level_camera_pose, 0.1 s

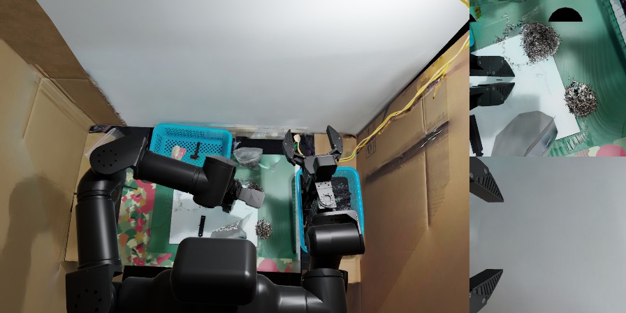R 206 951 396, -10 24 97, 99 -1 10, 108. L -24 1214 210, 3 100 -2, -37 0 -93, 11. Camera 1229, -1 95 30, 100 1 0
R551738349490524597599499510108 L494804302503600498463500407011

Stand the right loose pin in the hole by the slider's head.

L493804302503600498463500407010
